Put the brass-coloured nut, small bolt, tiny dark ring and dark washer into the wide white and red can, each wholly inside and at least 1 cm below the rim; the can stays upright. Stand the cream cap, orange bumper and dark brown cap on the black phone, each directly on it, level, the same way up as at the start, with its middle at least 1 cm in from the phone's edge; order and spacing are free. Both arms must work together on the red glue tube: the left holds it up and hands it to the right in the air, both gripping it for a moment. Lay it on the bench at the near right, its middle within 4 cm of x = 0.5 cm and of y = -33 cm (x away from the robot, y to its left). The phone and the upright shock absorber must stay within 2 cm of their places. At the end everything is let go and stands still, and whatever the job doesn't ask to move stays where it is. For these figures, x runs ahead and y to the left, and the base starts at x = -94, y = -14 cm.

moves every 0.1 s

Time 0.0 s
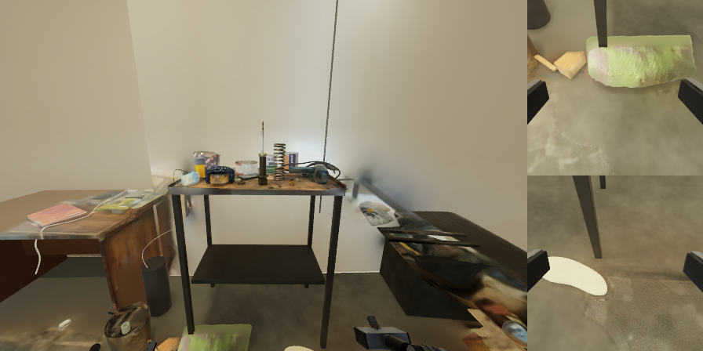C513 R605703397502567574600498499082e608665252 L397715381502568574600498499082e389667237 E500513

R500493500e500493500 L500493500e500493500
R499487499e499486500 L499488499e500486500
R499483499e499482500 L499484499e500482500
R499483500e499482500 L499483500e500482500
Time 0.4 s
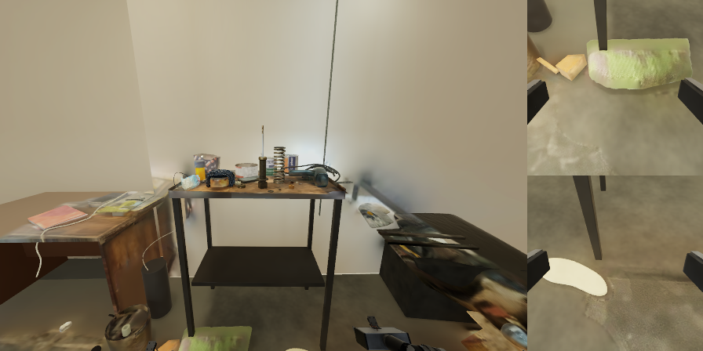C513 R607699400502567574600498500082e611661255 L399710384502568574600498500082e391663239 E500513

R500483500e500482500 L499483500e499482500
R500482500e500482500 L500482500e499482500
R500482500e500482500 L500483500e500482500
R500482500e500483500 L500483500e500483500
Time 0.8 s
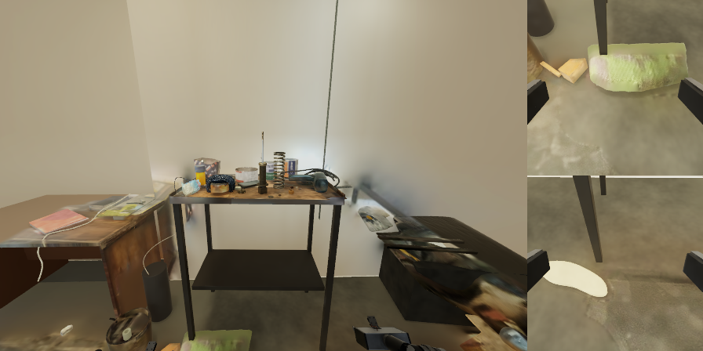C512 R608699398502567574600498499082e610661254 L400710384503568573600498499082e391663240 E500513

R500482500e500483500 L499482499e500483500
R499483500e500482500 L499482500e500482500
R500483500e500482500 L500483500e500482500
R500482500e499482500 L500482500e500482500
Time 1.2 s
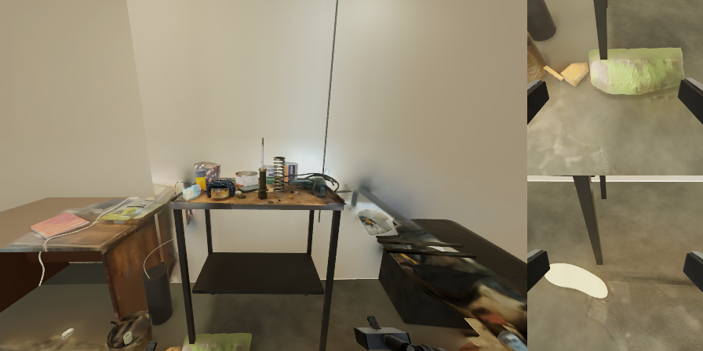C513 R607698398503567574600498498082e609660253 L399709385503568574600498498082e389662241 E500513

R500482500e500482500 L499483500e500482500
R500482499e500482500 L499483500e500482500
R500482499e500482500 L500482500e500482500
R500483500e500482500 L500482500e500482500
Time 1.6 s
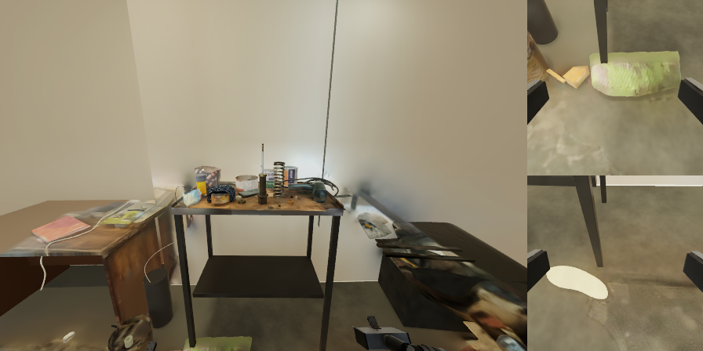C513 R607700394503567574600498498082e609662250 L399711381503568573600498498082e389664237 E500513

R499483500e500482500 L499483499e500482499
R499482500e499483500 L499483499e499482500
R500482500e499483500 L500482500e499483500
R500483500e500482500 L500482500e500482500
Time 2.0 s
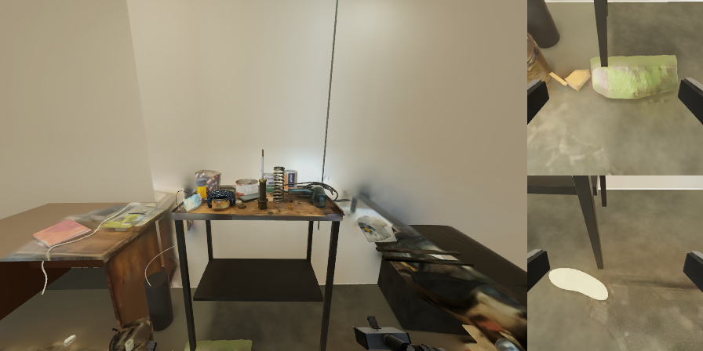C513 R610704401501567574600498500082e614666257 L402715384501568574600498500082e395668239 E500513

R500483500e500482500 L500483500e500482500
R500482500e500482500 L499483500e500482500
R500482500e500482500 L499482500e500482500
R499482500e500482500 L500482500e500482500
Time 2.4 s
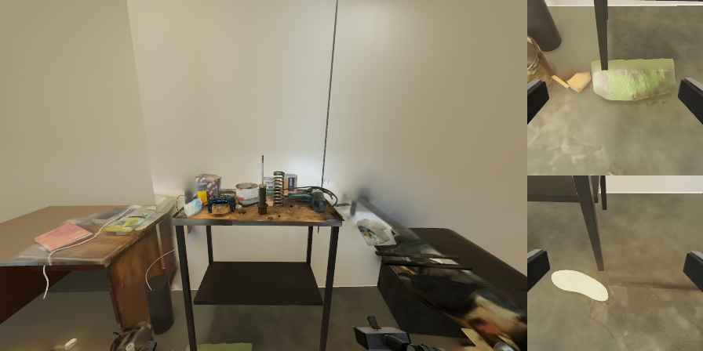C514 R605700396503567574600498498082e607662252 L397711383503568574600498498082e387664239 E500513

R500482500e500483500 L500483500e500483500
R500482500e500483500 L500483500e500483500
R500483500e500482500 L499482500e500482500
R500483500e500482500 L499482500e500482500
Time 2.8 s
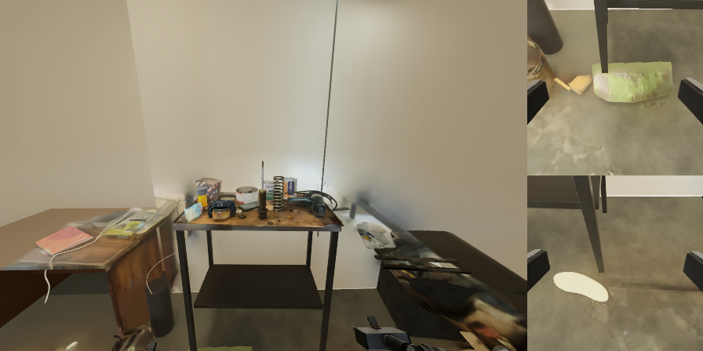C514 R607702396502567574600498499082e609663252 L399713382502568574600498499082e390665237 E500513

R500482500e500482500 L500483500e500482500
R500482500e500482500 L500483500e500482500
R500482500e500482500 L500482500e500482500
R500482500e500482500 L500482500e499482500
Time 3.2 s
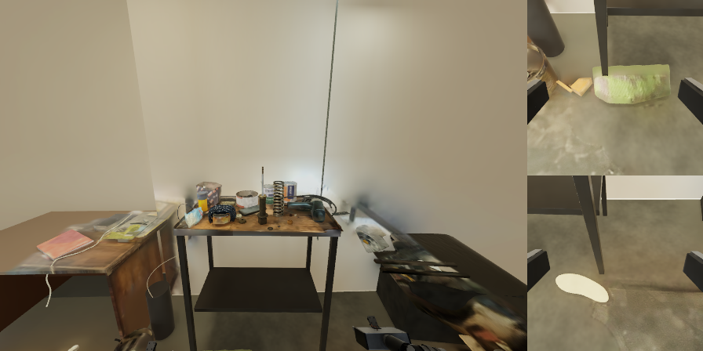C513 R607699401501567574600498501082e613661257 L400711383501568574600498501082e394663238 E500513

R500482500e500482500 L499482500e499482500
R500483500e500483500 L499483499e500482499
R500483500e500483500 L500483499e500483499
R500482500e500482500 L500483500e500482500
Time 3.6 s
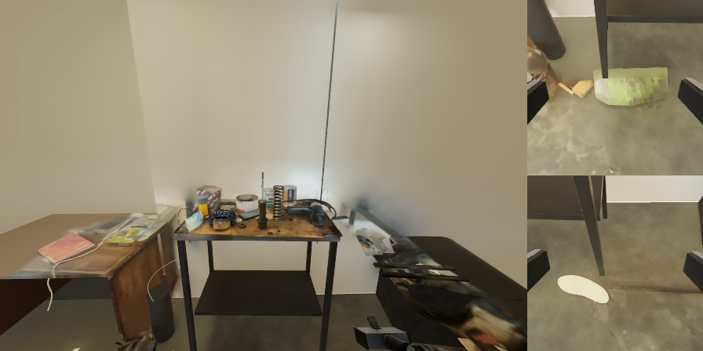C513 R609698398501567574600498500082e613660254 L401709381502568574600498500082e394662237 E500513

R500482500e500482500 L500482500e500482500
R500482500e500482500 L499482500e500482500
R500482500e500482500 L499483500e500482500
R500482500e500482500 L500483500e500482500
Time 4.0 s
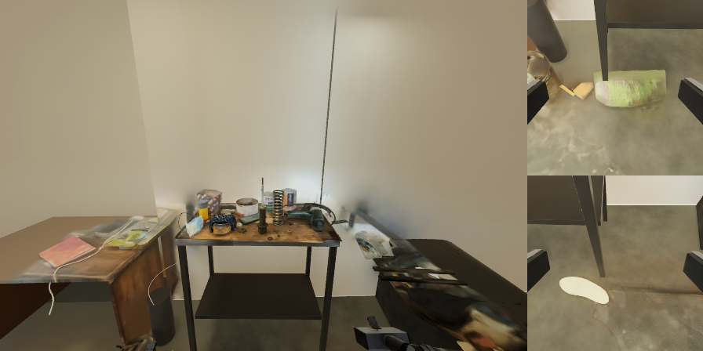C513 R608699398502567574600498500082e612661254 L400710382502568574600498500082e393663237 E500513

R499482500e499483500 L500482500e500482500
R500487500e500488500 L500487500e500487500
R500495500e500494500 L500494500e500494500
R500499500e500497499 Le500497500
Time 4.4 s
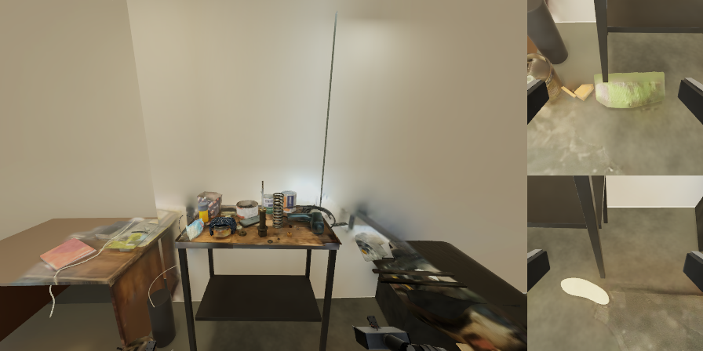C513 R603696400502567574600498499082e607658256 L395707385502568574600498499082e387661240 E500513

Re500497499 Le500497500
Re500497499 Le500497500
Re500497500 Le500497500
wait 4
R504499499e502499499
R514499497500502501500e509499497
R529497494500504502500e518497494
R544494490500505502500e526496491
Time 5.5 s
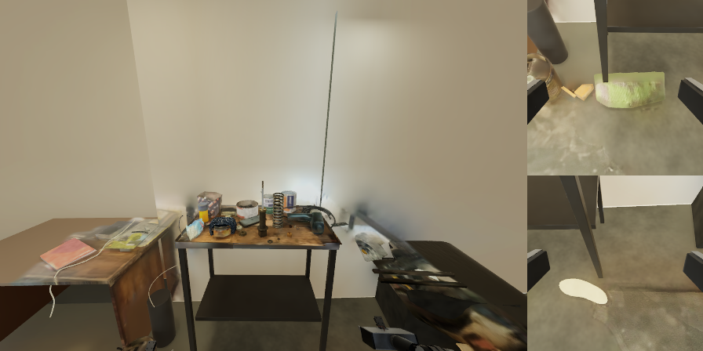C513 R611695398503567574600500496082e612658254 L395707385502568574600498499082e387661240 E500513

R556490487500506502500e534493488
R567485484501507502500e541490485
R575478482502508503500e548486482
R580469479502508503500e553480480
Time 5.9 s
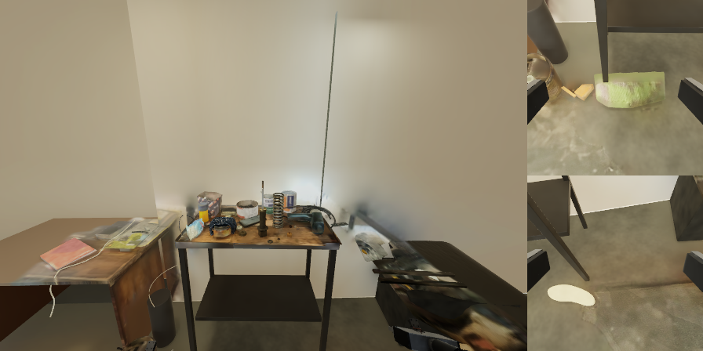C513 R636689393507566575599505486082e627654248 L395707385502568574600498499082e387661240 E500513

R582458477502508502500e557474478
R582446476504507502500e560467476
R577434477505506502500e560459475
R568423477505505501500e560451476
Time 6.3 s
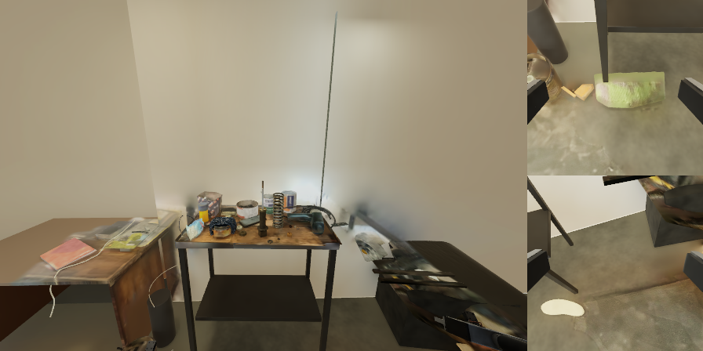C513 R673663382512562578596513475082e655637237 L395707385502568574600498499082e387661240 E500513

R556411479505502500500e559442477
R543403482505500500500e556434480
R526397486505498500500e551426482
R506396489504495500500e544421487
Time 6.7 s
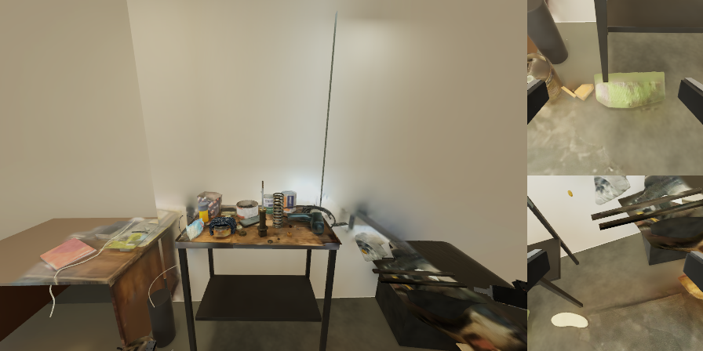C513 R687626375510556582596517477082e676613229 L395707385502568574600498499082e387661240 E500513

R487396491503493499500e537415491
R466402493501491498500e529411496
R447411494499489498500e521409503
R432422493497487499500e512408508
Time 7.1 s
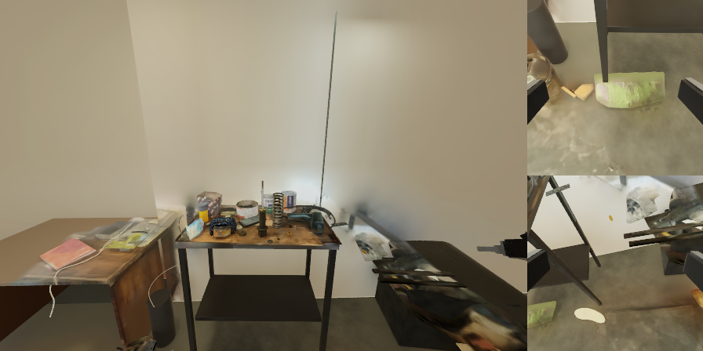C513 R668580371496555583598519493082e689572228 L395707385502568574600498499082e387661240 E500513

R418433492495485499500e503409514
R410448488492485498500e495413519
R405465484490485497500e487418524
R403478480488485498500e481424526
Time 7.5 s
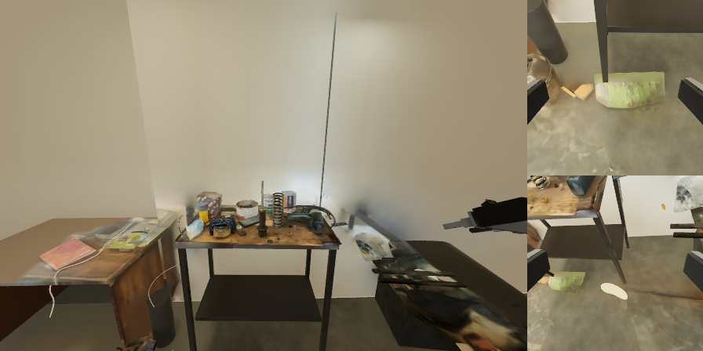C513 R628560365478565572597519513082e686536236 L395707385502568574600498499082e387661240 E500513

R405489474487486498500e475430528
R410498470486487496500e471437529
R417505466485488496500e469444530
R426511465486489496500e468453528
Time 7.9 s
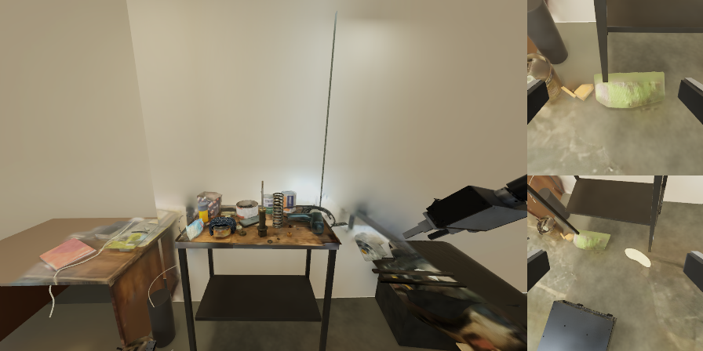C513 R593560353469578554595520525082e676513247 L395707385502568574600498499082e387661240 E500513

R437514465487490496500e469461526
R447515465488492497500e471469523
R457514468489494497500e474474519
R467512474491495497500e478480516
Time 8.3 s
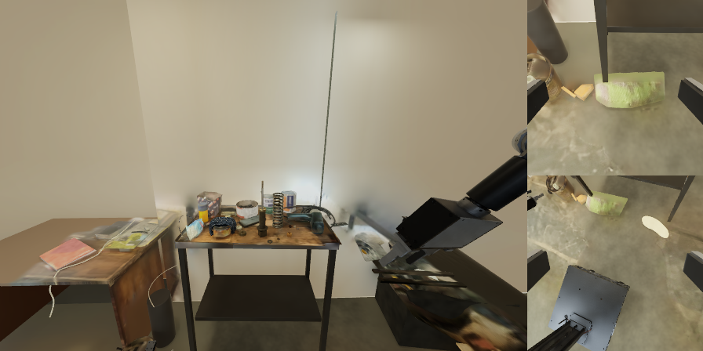C513 R568567337467589533592522533082e663498257 L395707385502568574600498499082e387661240 E500513

R478509482494496498500e484487512
R488505489496498498500e491493507
R496501496e497497503
hold
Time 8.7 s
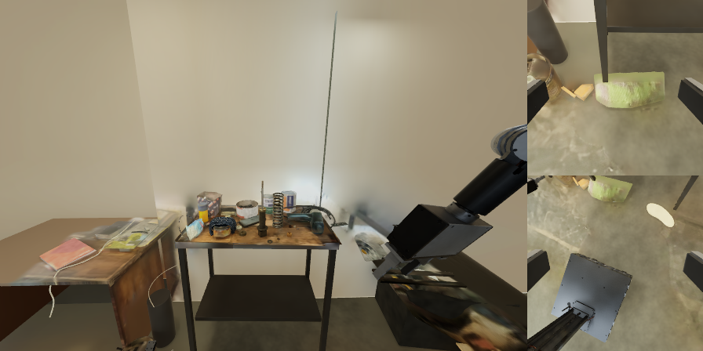C513 R563569332469591527591521534082e659495260 L395707385502568574600498499082e387661240 E500513

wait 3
L498500500e498499500
L492502499e494499500
L485503497498499500500e489498500
L477504496497498500500e483497500
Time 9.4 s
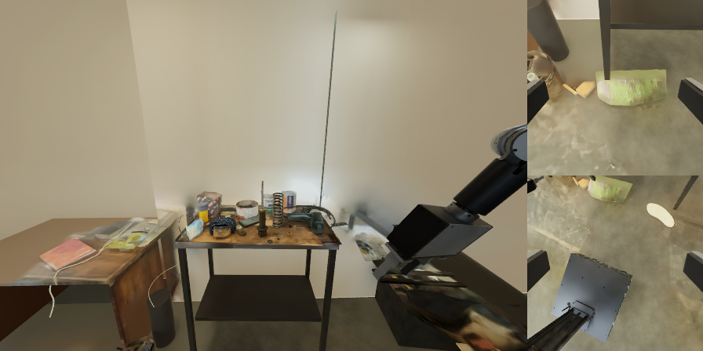C513 R563569332469591527591521534082e659495260 L392709384502569572600497500082e383660240 E500513

L470503496498498500500e476495500
L463503495497498500500e471493499
L457502494496498499500e467491500
L451499494496497499500e462489500
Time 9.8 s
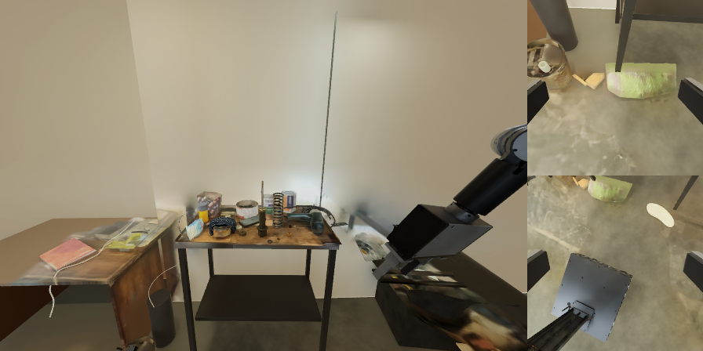C513 R563569332469591527591521534082e659495260 L375710381501573569600496503082e370657240 E500513

L445495494497496500500e459485500
L441491494497496500500e455482500
L437486494496496499500e452477502
L435479495496496499500e451473502
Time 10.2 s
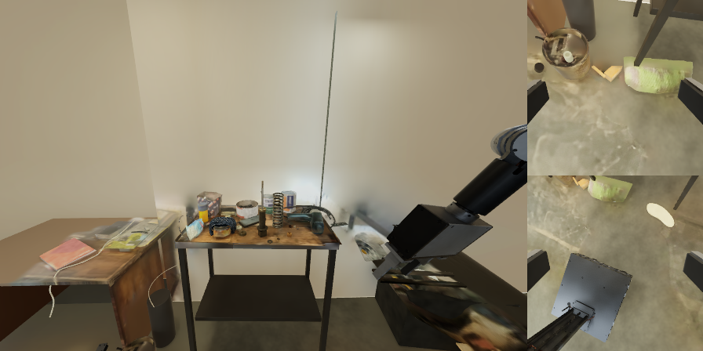C513 R563569332469591527591521534082e659495260 L350706378499577564599493510082e351649241 E500513

L434471496497496499500e450468503
L435463498498496499500e449463503
L437455500498496499500e450458504
L440446501499496499500e452453504
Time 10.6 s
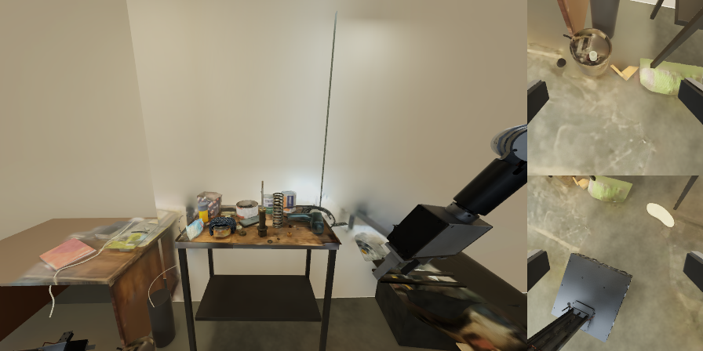C513 R563569332469591527591521534082e659495260 L323690377497579561598491516082e330633242 E500513

L445438503500496499500e454449504
L451430504500497498500e457443506
L459424506500498498500e461439506
L468418508501498499500e465435507
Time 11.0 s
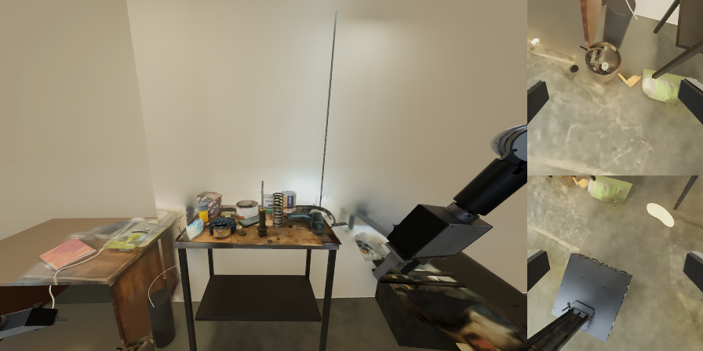C513 R563569332469591527591521534082e659495260 L305660379498579561597486521082e312608245 E500513

L479413508502499498500e470431506
L489409508502501498500e476428507
L499406509501502498500e482426508
L511405509501503498500e488425509
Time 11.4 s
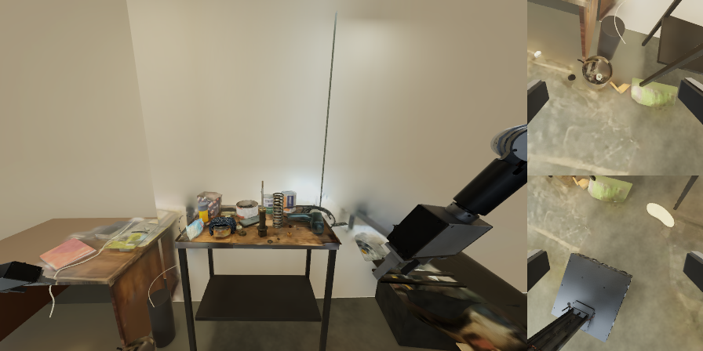C513 R563569332469591527591521534082e659495260 L303622382503578562596481519082e303578248 E500513

L522405507502504498500e494425507
L534409505501505498500e500426507
L544414503500507498500e506426508
L554421501500508499500e512429508
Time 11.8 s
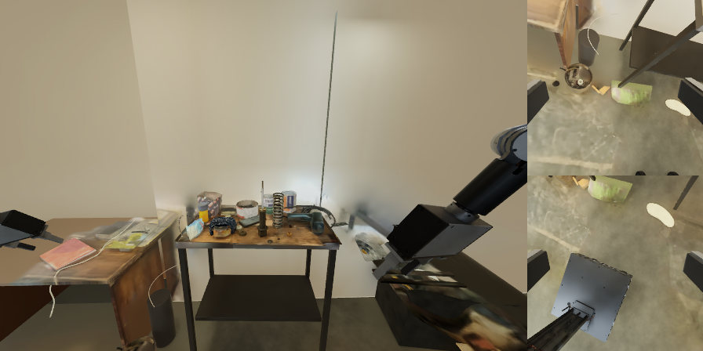C513 R563569332469591527591521534082e659495260 L319584384512577562597476510082e303547251 E500513

L559422497500507499500e517431506
L567429494499508499500e522434507
L573438490497509499500e527437507
L575447487496510500500e530441507
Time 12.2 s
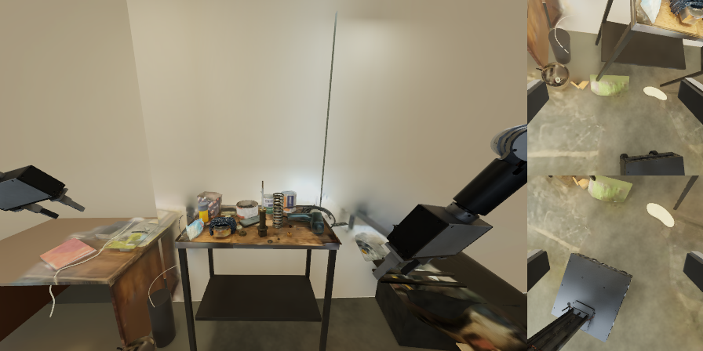C513 R563569332469591527591521534082e659495260 L350555380523579557596473499082e313519254 E500513

L576455485497510501500e532446506
L576463482496509501500e534451504
L574472478495509501500e535456504
L572477477495509501500e535461503
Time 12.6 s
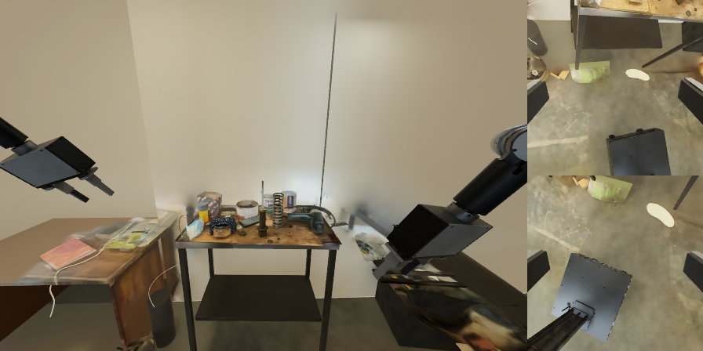C513 R563569332469591527591521534082e659495260 L383541372530582548595472487082e327499256 E500513

L567483476494508501500e535465503
L562488476494507501500e533470503
L555493477495506501500e531474502
L550496478495506501500e528478501
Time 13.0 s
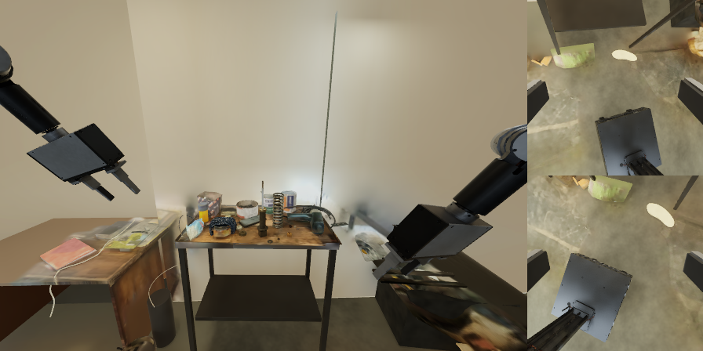C513 R563569332469591527591521534082e659495260 L406537363534586538594471481082e339488257 E500513

L542498479495505501500e525482502
L534500482496504501500e521486501
L526501486497503501500e517489501
L518500490498502501500e512492501
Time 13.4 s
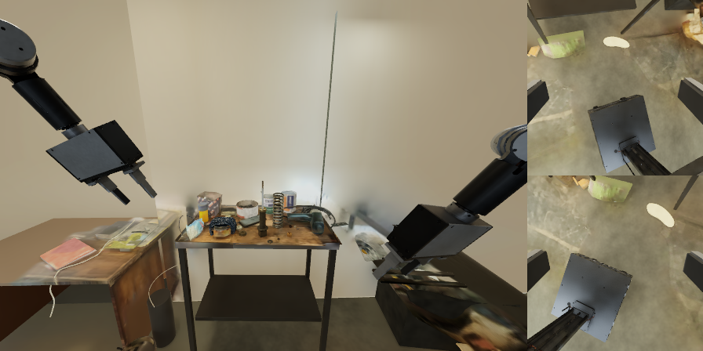C513 R563569332469591527591521534082e659495260 L422536355535589530593471476082e349482257 E500513

L510500495e507495501
L504500498e503498501
hold
hold
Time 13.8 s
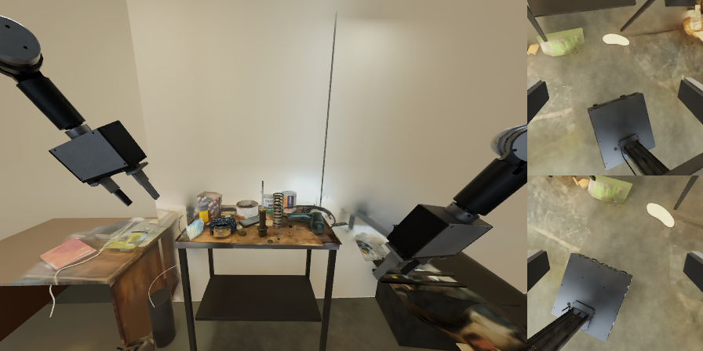C513 R563569332469591527591521534082e659495261 L424536353535589529593471476082e350481258 E500513

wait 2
B505501499
B510501499
B515502500
B518502500
B519503499
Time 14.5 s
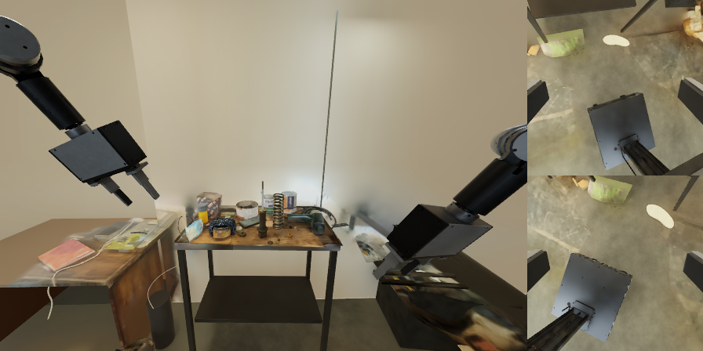C513 R568572330469591527592521534082e663498258 L428539352535589529593471475082e354483257 E500513

B519503500
B519504500
B519504500
B519504500
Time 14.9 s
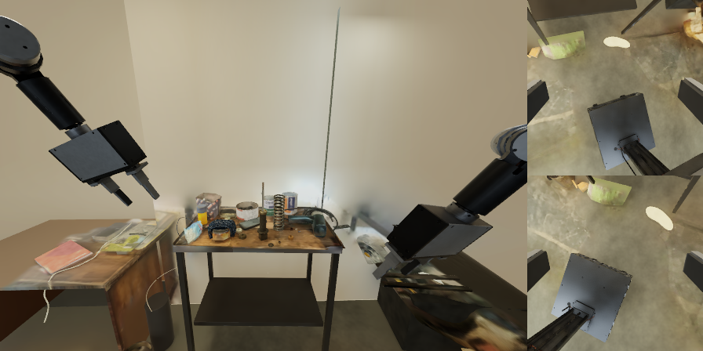C513 R570573331468591527591521535082e666499260 L430540350535589530593471477082e357485254 E500513

B519503500
B519503500
B519503499
B519504500
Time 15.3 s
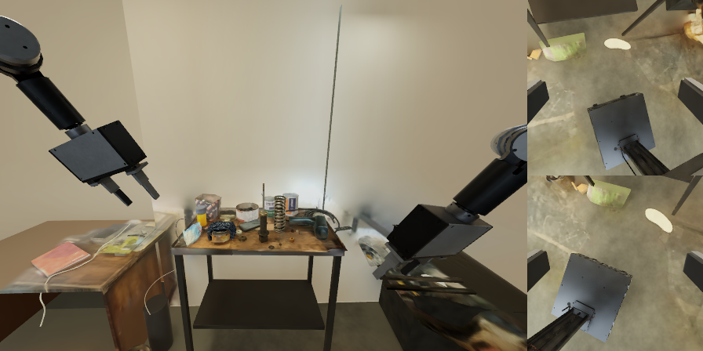C514 R570574326469591527592521534082e665500253 L431541348535589529593471475082e357485253 E500513

B519504500
B519504500
B519504500
B519503500
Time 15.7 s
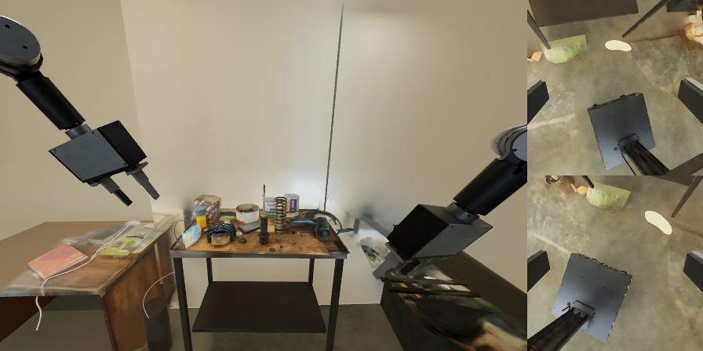C513 R566574330469591527592521534082e661500258 L426541351535589529593471476082e352485255 E500513

B519503500
B519503500
B519504500
B519504500
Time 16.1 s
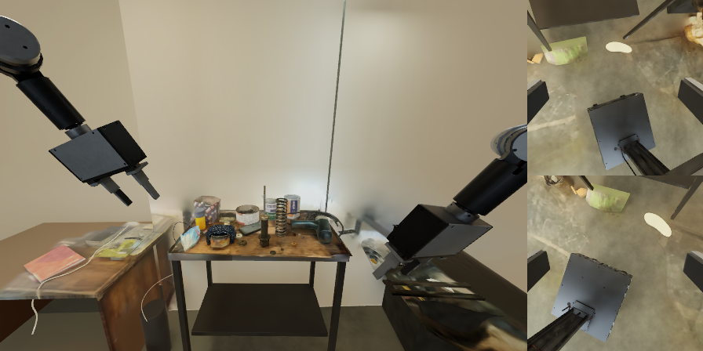C514 R565572330468591527591521535082e661499259 L425540349535589530593471477082e353484253 E500513

B519504500
B519504500
B519503500
B519503500
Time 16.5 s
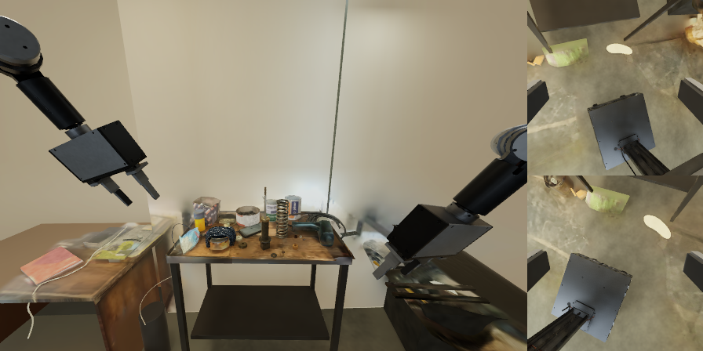C514 R566573334468591527591521535082e662499263 L426540353535589530593471477082e353485257 E500513

B519503500
B519504500
B519504500
B519504500
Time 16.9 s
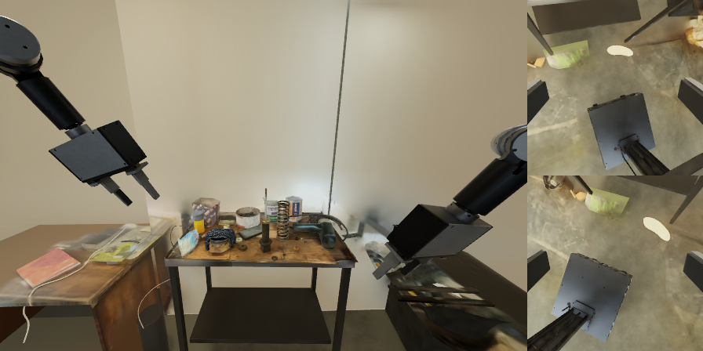C514 R568574329469591527592521534082e663500257 L428541350535589529593471476082e354486254 E500513

B519503500
B519503500
B519503500
B519504500
